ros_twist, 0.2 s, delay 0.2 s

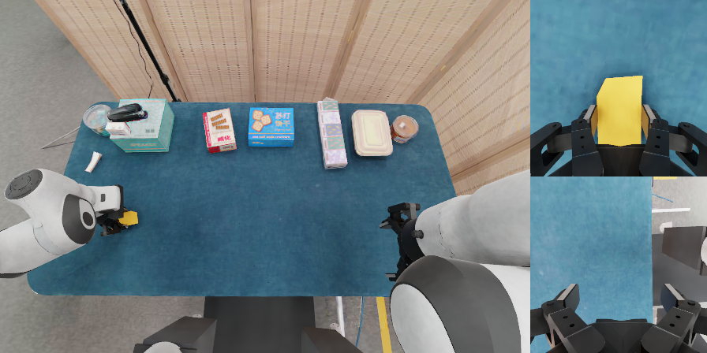R 331 -245 303, -2 0 -100, -100 -1 2, 85. L 397 469 26, 1 -1 -100, -95 -31 0, 45. Camera 276 -4 770, 38 2 -92, 8 -100 1

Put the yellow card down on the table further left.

right_twist: {linear: {x: 0.000, y: 0.000, z: 0.000}, angular: {x: 0.00, y: 0.00, z: 0.00}}
right_gripper: {position: 0.085}
left_twist: {linear: {x: 0.002, y: 0.001, z: -0.001}, angular: {x: 0.00, y: 0.00, z: 0.00}}
left_gripper: {position: 0.005}
